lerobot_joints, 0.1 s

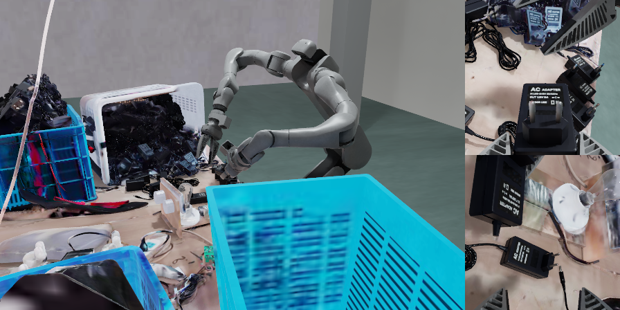R joints 62 -75 -136 -143 21 -29 13, 476 -58 166, 46 52 -72, 79 13 60, 61. L joints 14 72 47 -108 -60 39 -55, 414 86 144, -3 -82 -57, -86 -27 43, 55. Camera 976 1688 843, -32 -88 -34, -94 34 0
{"right_j1.pos": 61.9, "right_j2.pos": -75.4, "right_j3.pos": -135.9, "right_j4.pos": -143.1, "right_j5.pos": 21.0, "right_j6.pos": -29.3, "right_j7.pos": 13.0, "right_grip.pos": 51, "left_j1.pos": 14.5, "left_j2.pos": 72.4, "left_j3.pos": 47.2, "left_j4.pos": -108.5, "left_j5.pos": -60.0, "left_j6.pos": 39.0, "left_j7.pos": -55.4, "left_grip.pos": 46}

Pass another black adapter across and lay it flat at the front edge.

{"right_j1.pos": 63.0, "right_j2.pos": -71.0, "right_j3.pos": -132.6, "right_j4.pos": -138.5, "right_j5.pos": 27.2, "right_j6.pos": -31.8, "right_j7.pos": 16.8, "right_grip.pos": 53, "left_j1.pos": 17.6, "left_j2.pos": 75.4, "left_j3.pos": 47.3, "left_j4.pos": -109.9, "left_j5.pos": -57.7, "left_j6.pos": 31.7, "left_j7.pos": -57.0, "left_grip.pos": 12}
